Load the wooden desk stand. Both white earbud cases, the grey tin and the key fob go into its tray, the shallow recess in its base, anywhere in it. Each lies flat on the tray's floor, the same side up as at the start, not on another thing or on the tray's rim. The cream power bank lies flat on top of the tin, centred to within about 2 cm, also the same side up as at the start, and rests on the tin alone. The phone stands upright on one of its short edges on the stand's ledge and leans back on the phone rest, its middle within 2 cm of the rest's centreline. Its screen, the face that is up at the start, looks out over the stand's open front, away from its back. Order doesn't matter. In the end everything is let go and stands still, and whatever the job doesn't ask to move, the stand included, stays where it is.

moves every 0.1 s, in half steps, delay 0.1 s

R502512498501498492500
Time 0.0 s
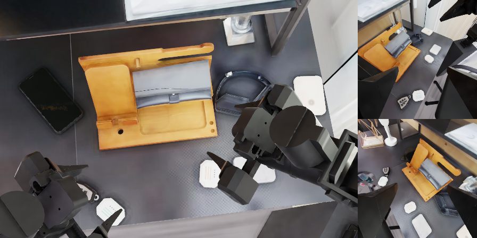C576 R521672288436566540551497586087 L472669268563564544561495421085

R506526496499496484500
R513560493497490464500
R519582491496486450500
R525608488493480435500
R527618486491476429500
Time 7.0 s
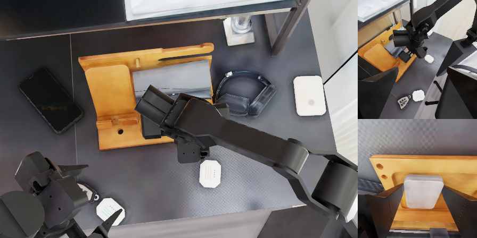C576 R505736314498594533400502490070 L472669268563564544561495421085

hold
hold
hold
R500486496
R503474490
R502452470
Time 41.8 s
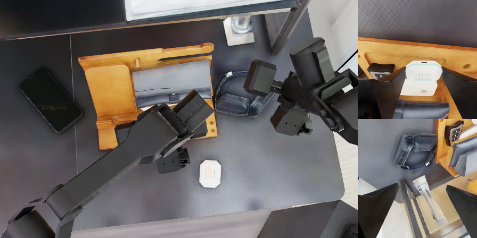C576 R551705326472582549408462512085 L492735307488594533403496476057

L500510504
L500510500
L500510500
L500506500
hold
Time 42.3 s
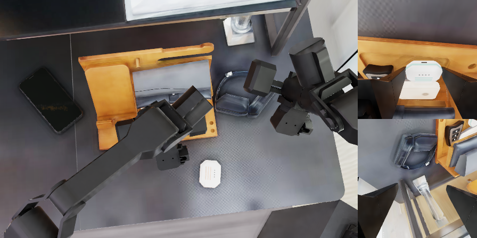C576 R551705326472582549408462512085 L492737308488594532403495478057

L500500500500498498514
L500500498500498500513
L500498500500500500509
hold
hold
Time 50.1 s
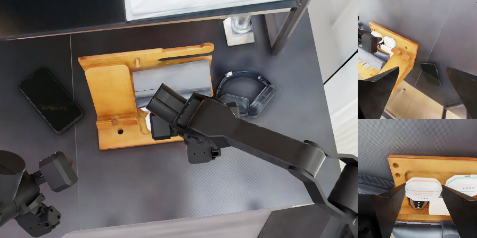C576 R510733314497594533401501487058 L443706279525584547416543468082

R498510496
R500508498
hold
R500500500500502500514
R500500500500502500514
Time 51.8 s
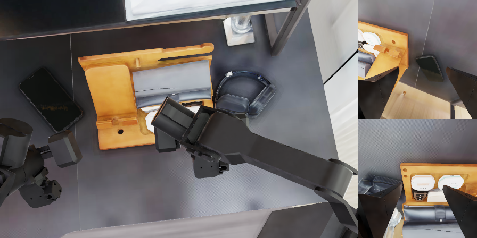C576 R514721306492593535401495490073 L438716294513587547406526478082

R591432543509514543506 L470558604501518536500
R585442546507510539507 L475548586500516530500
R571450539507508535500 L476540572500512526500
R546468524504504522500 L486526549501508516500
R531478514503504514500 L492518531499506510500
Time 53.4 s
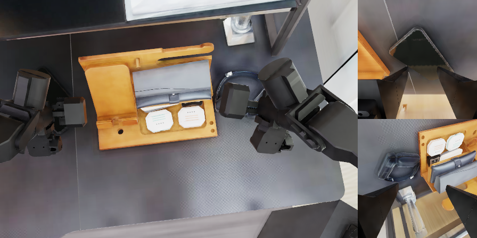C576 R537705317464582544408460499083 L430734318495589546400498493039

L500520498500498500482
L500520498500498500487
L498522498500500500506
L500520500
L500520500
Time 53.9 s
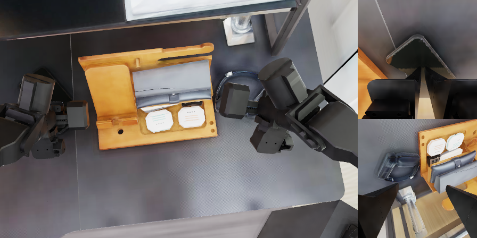C576 R537705317464582544408460499083 L431738317494589546400497493006

L492512493
L483510483
L476510474
L472510470
L470508470
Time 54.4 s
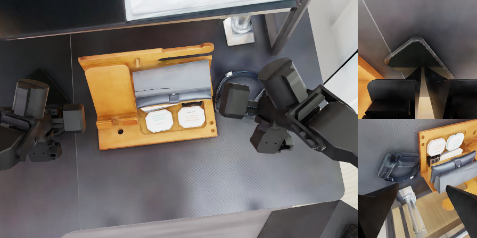C576 R537705317464582544408460499083 L428739316495587548400498493006

L470510468
L474510474
L480510476
L489508485
L497508490
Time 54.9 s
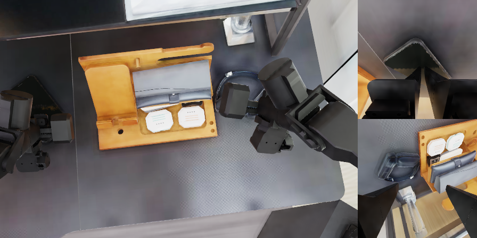C576 R537705317464582544408460499083 L423739311495587549400498493006

L498508494
L497510492
L498508494
L498508494
L496508494
L498506494
L498498494
L499488492
L503476492494486500517
L509468493494470498517
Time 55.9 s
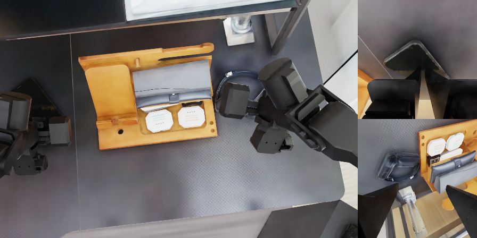C576 R537705317464582544408460499083 L422738309494589545400497492011

L517470491496444498540
L521480486496426498532
L519486487498432498540
L515490489500444500521
L507494492500466502518
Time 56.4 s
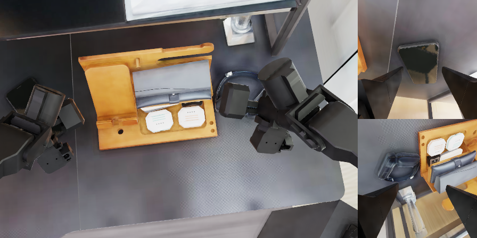C576 R537705317464582544408460500083 L426732307475590535416497446074

L506494494502478502505
L502498500502490500500
L500500500
hold
hold
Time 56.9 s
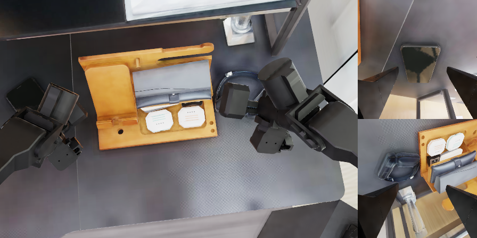C576 R537705317464582544408460500083 L427732307469590532424497435085

hold
hold
L500506504
L499512510500502500500
L501520514
L497526516500504500500
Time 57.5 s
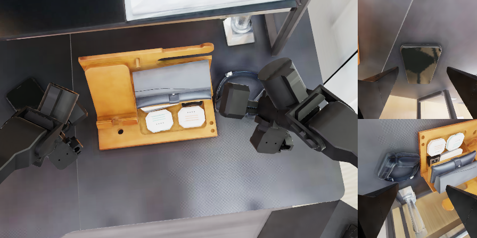C576 R537705317464582544408460500083 L427733308469590532424497435085

L493528514
L491528513
L495522508
L498514506
L500510504
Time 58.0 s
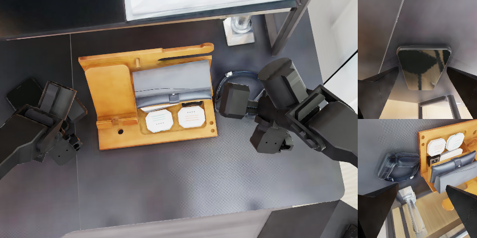C576 R537705317464582544408460500083 L425740311470590532423497436085

L498508502
L500506502
hold
L498500500500500500483
L500498500500500500483
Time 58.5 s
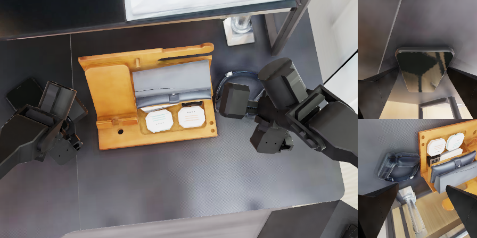C576 R537705317464582544408460500083 L425741311470590532423497436081

L500498500500500500492
L500498502500500500493
L500500502500500500493
L502500500500500500493
hold
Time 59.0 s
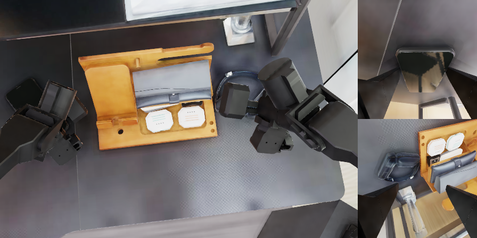C576 R537705317464582544408460499083 L425741311470590532423497436075

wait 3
L500484500
L500470496
L508440497504492494490
L516420497509484491490
L530412504518458477504
L541416509525438466500
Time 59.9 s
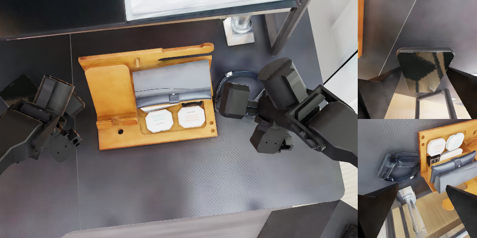C576 R537705317464582544408460499083 L426731310471590532427501432074

L547428512529426458500
L547438512529426456500
L547448512528424454500
L547452514528424452500
L547456512526426450500
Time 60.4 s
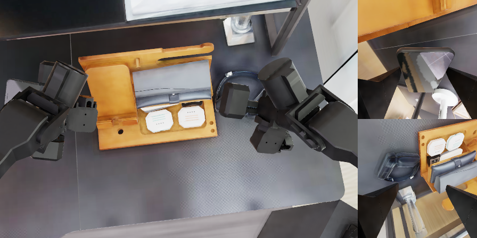C576 R537705317464582544408460499083 L438712315480590539492538408075

L547456512524426450500
L547458514522426449500
L549458512522426448500
L549458512522428446500
L547458514520428445500
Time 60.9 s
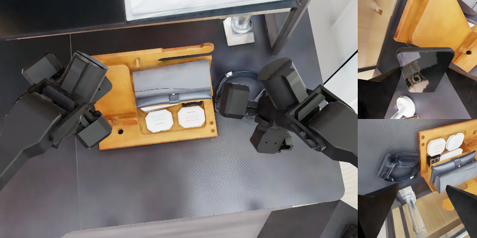C576 R537705317464582544408460499083 L448702319488588547558544432075

L547460514518428443500
L547460514516430443500
L543468515514436447500
L541474517514440451500
L526500524511458465500
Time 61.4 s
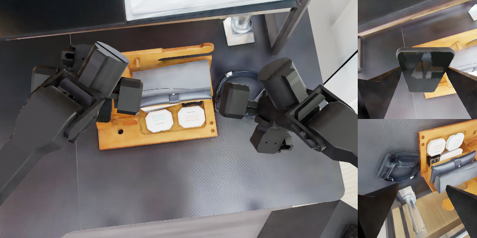C576 R537705317464582544408460499083 L459692322496582557599509493075

L514524533506474478500
L504534530501492492500
L500528522
L501510510
L502504502
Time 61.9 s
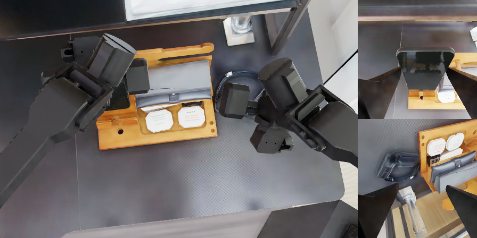C576 R537705317464582544408460499083 L461697328497580559599496510075

hold
hold
hold
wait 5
L500510498
L498522494502498502500
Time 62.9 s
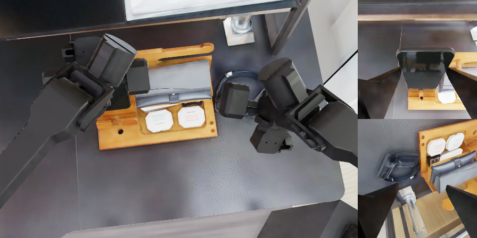C576 R537705317464582544408460499083 L461698328498580559599496510075

L501530492
L501532492
L500522496
L500516498
L500508500
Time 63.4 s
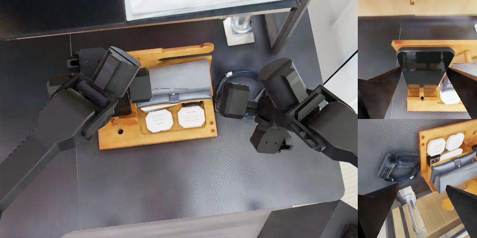C576 R537705317464582544408460499083 L461704326497580560599497510075

L500504500
L500504500498500502514
L500502500500500502511
L500502500500500502508
hold
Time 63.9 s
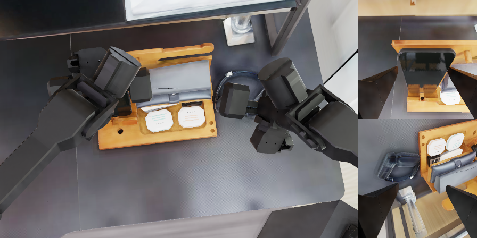C576 R537705317464582544408460499083 L461704326496580560599497510087

hold
hold
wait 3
L501488490
L501476482
L501454462498500498500
